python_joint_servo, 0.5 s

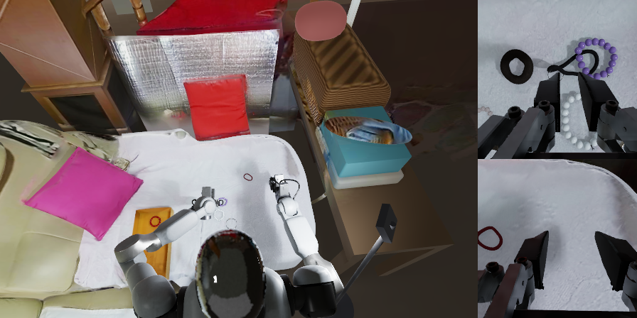R joints -51 69 14 79 27 -23 10, 662 -268 128, 87 0 -50, 0 -100 0, 44. L joints 16 -60 45 -84 -96 29 -51, 567 94 77, 48 -8 -87, -11 -99 3, 19. Camera -90 -20 1433, 57 -3 -82, -10 -99 -3
right.servo_j([-0.890, 1.208, 0.250, 1.377, 0.472, -0.395, 0.181])
right.gripper.move(0.044)
left.servo_j([0.272, -1.048, 0.788, -1.460, -1.678, 0.499, -0.899])
left.gripper.move(0.019)

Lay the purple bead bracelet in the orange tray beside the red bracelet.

left.servo_j([0.194, -1.267, 0.889, -1.214, -1.728, 0.505, -0.890])
left.gripper.move(0.020)
